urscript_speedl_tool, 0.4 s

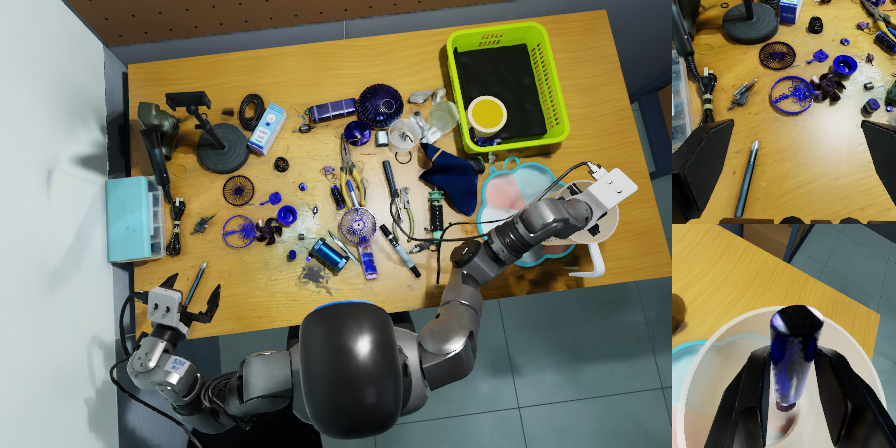R 508 762 168, 74 58 32, 53 -22 -82, 25. L -265 769 11, 22 56 80, 97 -4 -24, 82. Camera 941, 0 99 16, 100 0 0

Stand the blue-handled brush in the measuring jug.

speedl(in_tool([-0.030, 0.000, 0.018, 0.18, -0.19, 0.21]), a=5) # right
rq_move(255) # right
speedl(in_tool([0.000, 0.000, 0.000, 0.00, 0.00, 0.00]), a=5) # left
rq_move(0) # left
